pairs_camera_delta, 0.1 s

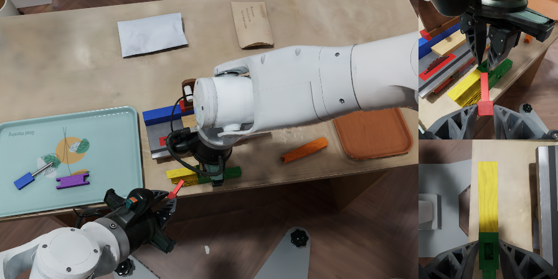R -7 56 797, -18 46 87, -18 -89 43, 17. L -78 113 713, 48 -25 84, 78 56 -28, 14. Camera 824, 0 -43 -90

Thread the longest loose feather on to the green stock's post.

R: position x=+0 y=+2 z=+2 rotation rx=+0.1 ry=+0.0 rz=-0.2 grip=-17 | L: position x=+0 y=+0 z=+0 rotation rx=+0.1 ry=+0.0 rz=+0.0 grip=-14
